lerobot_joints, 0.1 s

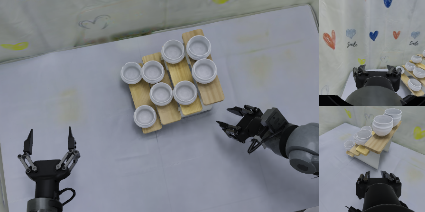R joints 44 16 -128 121 78 -3 16, 381 -221 91, 49 36 -79, 59 -81 0, 44. L joints 99 -66 -30 -130 -18 15 -7, 412 205 229, 95 -15 -26, -16 -99 1, 88. Camera 159 7 1227, 25 -6 -97, -22 -97 0
{"right_j1.pos": 44.1, "right_j2.pos": 16.4, "right_j3.pos": -128.1, "right_j4.pos": 121.1, "right_j5.pos": 78.3, "right_j6.pos": -3.5, "right_j7.pos": 15.8, "right_grip.pos": 50, "left_j1.pos": 99.0, "left_j2.pos": -65.5, "left_j3.pos": -29.7, "left_j4.pos": -130.1, "left_j5.pos": -18.2, "left_j6.pos": 14.8, "left_j7.pos": -7.3, "left_grip.pos": 99}

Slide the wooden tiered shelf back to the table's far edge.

{"right_j1.pos": 37.6, "right_j2.pos": 21.8, "right_j3.pos": -124.5, "right_j4.pos": 127.0, "right_j5.pos": 84.9, "right_j6.pos": 0.6, "right_j7.pos": 29.0, "right_grip.pos": 64, "left_j1.pos": 99.0, "left_j2.pos": -65.5, "left_j3.pos": -29.8, "left_j4.pos": -130.1, "left_j5.pos": -18.2, "left_j6.pos": 14.8, "left_j7.pos": -7.3, "left_grip.pos": 99}
